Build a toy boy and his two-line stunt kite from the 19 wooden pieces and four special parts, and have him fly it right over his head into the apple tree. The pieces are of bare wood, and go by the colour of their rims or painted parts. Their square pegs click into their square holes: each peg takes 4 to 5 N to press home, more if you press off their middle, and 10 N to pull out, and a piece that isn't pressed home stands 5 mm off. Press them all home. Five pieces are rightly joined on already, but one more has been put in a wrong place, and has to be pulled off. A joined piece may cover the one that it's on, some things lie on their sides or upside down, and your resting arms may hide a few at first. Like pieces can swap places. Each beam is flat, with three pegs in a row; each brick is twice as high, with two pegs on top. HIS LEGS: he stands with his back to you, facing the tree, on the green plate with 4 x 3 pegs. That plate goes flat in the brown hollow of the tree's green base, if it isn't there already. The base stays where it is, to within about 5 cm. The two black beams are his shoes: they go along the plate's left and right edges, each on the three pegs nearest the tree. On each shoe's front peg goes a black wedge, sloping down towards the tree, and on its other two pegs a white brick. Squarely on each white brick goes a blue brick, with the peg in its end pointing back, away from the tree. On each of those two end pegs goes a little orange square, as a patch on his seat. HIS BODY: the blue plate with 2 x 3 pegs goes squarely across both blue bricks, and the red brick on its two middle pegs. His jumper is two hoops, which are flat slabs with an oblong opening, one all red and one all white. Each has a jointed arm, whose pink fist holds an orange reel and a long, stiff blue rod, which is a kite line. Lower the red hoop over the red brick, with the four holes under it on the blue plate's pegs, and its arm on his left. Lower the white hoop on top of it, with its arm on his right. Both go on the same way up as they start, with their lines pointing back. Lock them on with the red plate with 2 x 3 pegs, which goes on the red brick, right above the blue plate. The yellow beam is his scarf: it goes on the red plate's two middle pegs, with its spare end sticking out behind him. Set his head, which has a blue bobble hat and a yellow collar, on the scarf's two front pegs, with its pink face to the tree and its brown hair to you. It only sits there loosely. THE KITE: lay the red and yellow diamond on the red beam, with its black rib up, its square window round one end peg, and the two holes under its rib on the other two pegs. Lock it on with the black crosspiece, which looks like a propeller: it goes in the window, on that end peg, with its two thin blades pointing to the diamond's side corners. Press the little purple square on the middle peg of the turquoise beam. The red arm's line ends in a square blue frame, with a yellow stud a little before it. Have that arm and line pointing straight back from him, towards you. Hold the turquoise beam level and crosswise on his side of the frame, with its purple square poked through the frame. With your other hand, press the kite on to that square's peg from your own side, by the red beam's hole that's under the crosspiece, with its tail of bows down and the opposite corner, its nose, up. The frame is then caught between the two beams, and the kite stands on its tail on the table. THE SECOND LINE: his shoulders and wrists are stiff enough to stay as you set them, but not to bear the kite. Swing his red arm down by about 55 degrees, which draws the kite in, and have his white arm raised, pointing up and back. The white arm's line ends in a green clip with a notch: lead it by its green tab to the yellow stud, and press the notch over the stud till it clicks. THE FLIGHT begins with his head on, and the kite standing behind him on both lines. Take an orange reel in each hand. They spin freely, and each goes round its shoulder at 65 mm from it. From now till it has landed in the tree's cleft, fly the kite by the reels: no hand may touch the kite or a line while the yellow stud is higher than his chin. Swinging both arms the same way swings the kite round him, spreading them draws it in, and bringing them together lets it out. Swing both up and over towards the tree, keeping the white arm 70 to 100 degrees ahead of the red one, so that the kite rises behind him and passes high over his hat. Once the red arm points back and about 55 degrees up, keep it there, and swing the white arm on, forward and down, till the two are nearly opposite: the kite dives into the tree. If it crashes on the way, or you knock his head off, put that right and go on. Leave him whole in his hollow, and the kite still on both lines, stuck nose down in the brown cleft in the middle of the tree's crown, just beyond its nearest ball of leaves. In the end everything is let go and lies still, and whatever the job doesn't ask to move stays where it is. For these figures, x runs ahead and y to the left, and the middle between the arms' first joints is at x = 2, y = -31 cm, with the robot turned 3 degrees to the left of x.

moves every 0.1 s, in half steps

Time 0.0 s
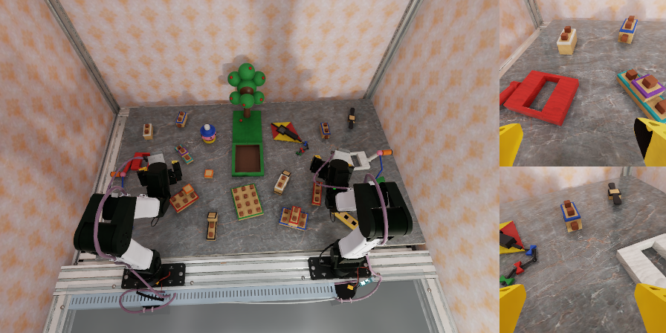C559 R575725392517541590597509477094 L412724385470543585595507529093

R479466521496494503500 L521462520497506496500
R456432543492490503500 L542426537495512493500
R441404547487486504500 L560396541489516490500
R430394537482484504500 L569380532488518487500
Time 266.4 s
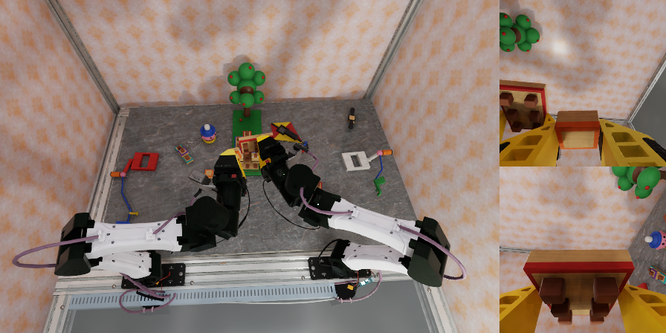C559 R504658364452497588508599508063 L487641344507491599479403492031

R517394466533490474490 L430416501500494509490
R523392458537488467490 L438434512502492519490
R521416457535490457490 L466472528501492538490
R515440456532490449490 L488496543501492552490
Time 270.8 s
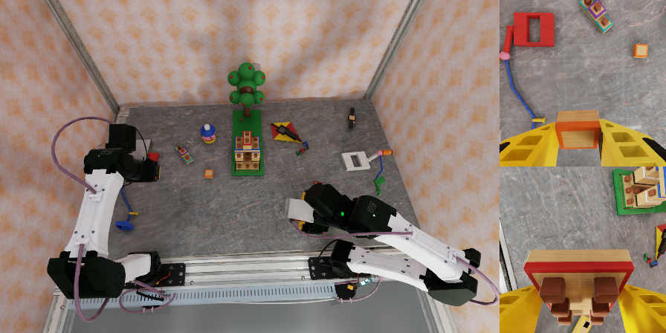C559 R535695328468585542512459591063 L419689357501592540600499499030

R479554512477490448490 L494484508
R481554511478490451490 L494484508504502504490
R484558510477490453490 L493484510504502504490
R485562508475490452490 L493484510504502504490
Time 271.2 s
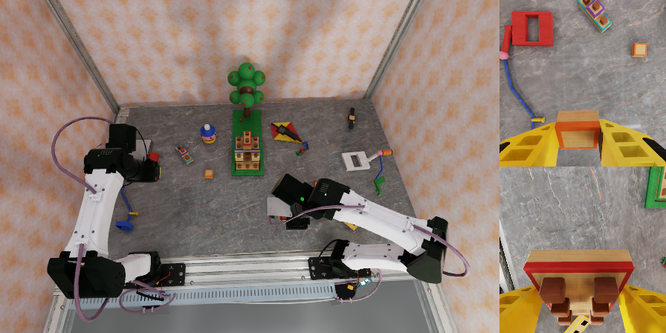C559 R528705331489595530499470595063 L419689356502592540600499498030

R488566505475490452490 L491484509504500504490
R488566505475490452490 L491484509504500504490
R496574500475490452490 L491484509504500504490
R501574498474490454490 L491484509504500504490
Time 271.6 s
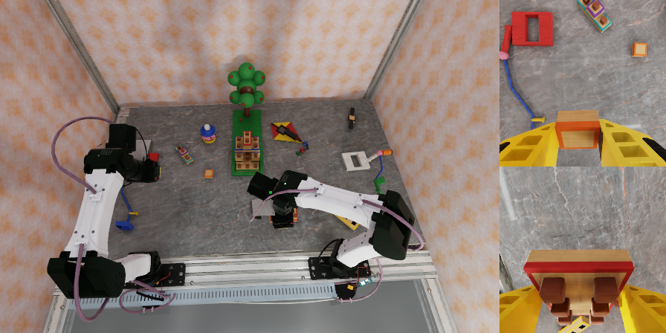C559 R523715334507598519492481598063 L419689356502592540600499498030

R511552492480492463490 L491484509504500504490
R517542488480492468490 L491486509
R523536485482492469490 L493492505
R526540484480492468490 L494498504
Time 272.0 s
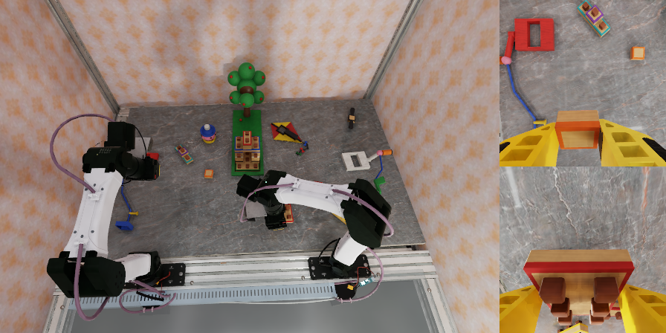C559 R519725336519597512488490599063 L419687358501591541600500497030

R529538481480492468490 L495500502
R532522480485494472490 L495500502
R531514482487496478490 L495500502
R534512481488496479490 L495500502
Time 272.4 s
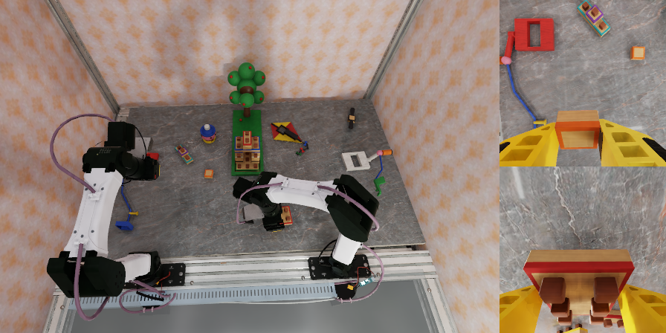C559 R519729336524597509487494599063 L419687358501591541600500497030

R535516479488496479490 L495498502
R538518478488496479490 L495498502
R540520478488496479490 L495498502
R543522477487494476490 L496498500
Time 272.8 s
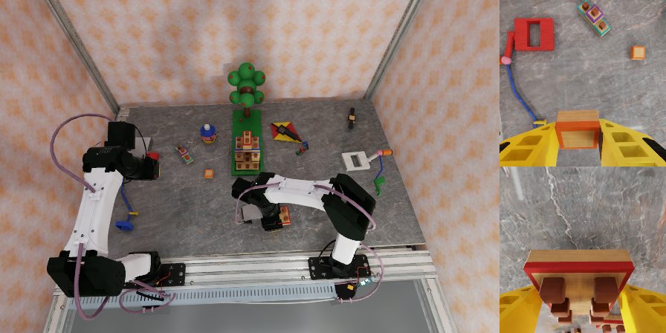C559 R518731336523597509487494599063 L419688358501591541600500497030

R546520474486494475490 L496498500
R550516471486496475490 L496500500
R550512471486496475490 L496498500
R551510470486496475490 L496498500
